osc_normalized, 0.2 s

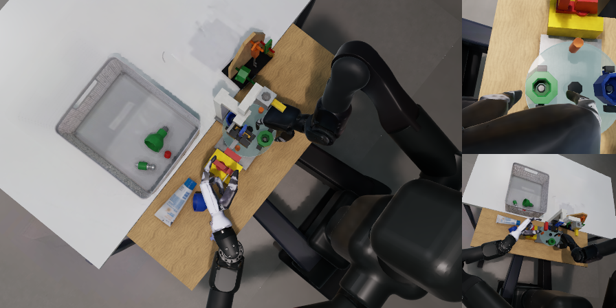R 378 -78 92, -4 50 -86, 100 9 1, 55, tips -30 88 162, -35 159 176, -32 94 110, -52 98 108, -68 101 103. L 416 78 194, 0 -100 9, 100 0 0, 58, tips -7 102 161, -6 181 165, 9 105 109, 27 109 111, 48 115 108. Camera 356 140 1351, 6 -8 -99, -81 -59 0

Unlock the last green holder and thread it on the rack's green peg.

[0.003, 0.013, -0.048, 0.000, 0.000, 0.000, -1.00, 0.000, 0.000, 0.000, 0.000, 0.000, 0.000, 0.000, 0.000, 0.000, 0.000, 0.000, 0.000, 0.000, 0.000, 0.000, 0.000, 0.000, 0.000, 0.000, 0.000, 0.000, -0.98, 0.000, 0.000, 0.000, 0.000, 0.000, 0.000, 0.000, 0.000, 0.000, 0.000, 0.000, 0.000, 0.000, 0.000, 0.000]
